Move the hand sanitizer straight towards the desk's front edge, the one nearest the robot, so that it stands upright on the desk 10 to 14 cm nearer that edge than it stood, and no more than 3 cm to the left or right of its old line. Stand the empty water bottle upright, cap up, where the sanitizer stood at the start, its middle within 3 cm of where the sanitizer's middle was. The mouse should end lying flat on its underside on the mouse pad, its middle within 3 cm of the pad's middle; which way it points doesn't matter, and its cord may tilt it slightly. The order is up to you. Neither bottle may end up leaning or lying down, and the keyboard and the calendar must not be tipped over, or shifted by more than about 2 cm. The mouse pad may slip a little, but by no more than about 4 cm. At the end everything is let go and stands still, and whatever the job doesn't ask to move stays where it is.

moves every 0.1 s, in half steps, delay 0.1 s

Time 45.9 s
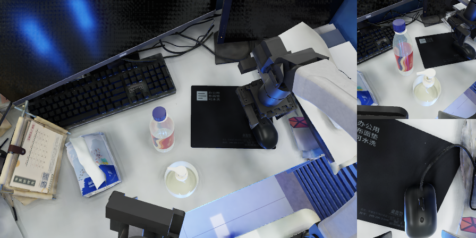C568 R560674318500599513594496533074 L489644261522554581596501473074

R510502506
R507502503
R504502500
hold
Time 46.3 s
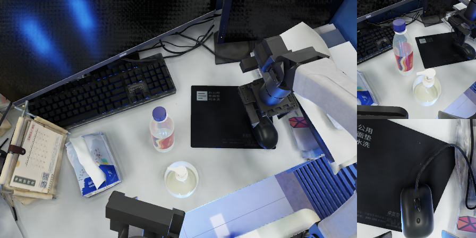C568 R561674319501599513595494531074 L489644261522554581596501473074

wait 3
R503518499499494502500
R505536498499488502500
R507534494499488502500
R508544480492490499500
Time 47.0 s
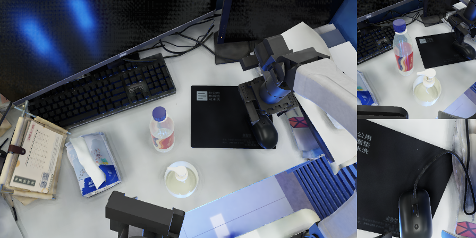C568 R562676321501599516594494533074 L489644261522554581596501473074

R504544480494492500500
R502546484494492500500
R504540480494492500500
R501534481494494500500
